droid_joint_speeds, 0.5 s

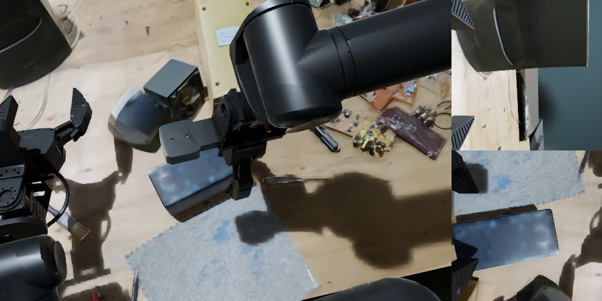R joints -95 -34 102 -118 -75 68 14, 363 -44 116, 0 16 -99, 100 1 0, 88. L joints 0 11 3 -115 8 36 -9, 591 232 156, 95 -14 -29, -15 -99 -1, 108. Camera 146 20 813, 33 -10 -94, -29 -96 0

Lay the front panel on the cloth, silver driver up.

[-0.04, 0.29, 0.09, 0.22, 0.23, -0.11, 0.30, 0.00, 0.00, 0.00, 0.00, 0.00, 0.00, 0.00, 0.00, 0.00]
